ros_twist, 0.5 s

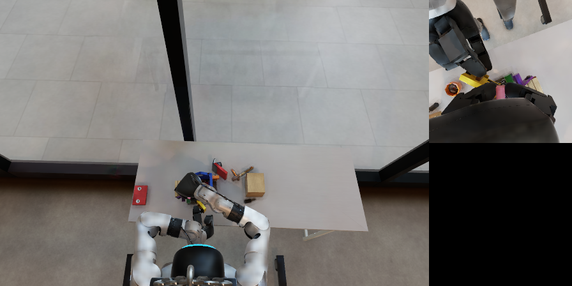R 288 50 151, -18 -1 -98, 37 93 -8, 11, tips -19 80 126, -19 96 121, -51 43 53. L 253 27 110, 98 20 0, -1 1 -100, 23, tips 19 66 126, 15 91 124, 47 33 51. Camera 31 -30 1110, 45 -1 -89, 0 -100 2

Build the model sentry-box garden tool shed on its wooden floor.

right_twist: {linear: {x: 0.000, y: 0.000, z: -0.012}, angular: {x: 0.00, y: 0.00, z: 0.00}}
right_gripper: {position: 0.000}
right_thumb: {thumb_x: 0.000, thumb_y: 0.000, thumb_z: 0.000}
right_index: {index_x: 0.000, index_y: 0.000, index_z: 0.000}
right_middle: {middle_x: 0.000, middle_y: 0.000, middle_z: 0.000}
left_twist: {linear: {x: 0.000, y: 0.000, z: 0.000}, angular: {x: 0.00, y: 0.00, z: 0.00}}
left_gripper: {position: 0.000}
left_thumb: {thumb_x: 0.000, thumb_y: 0.000, thumb_z: 0.000}
left_index: {index_x: 0.000, index_y: 0.000, index_z: 0.000}
left_middle: {middle_x: 0.000, middle_y: 0.000, middle_z: 0.000}
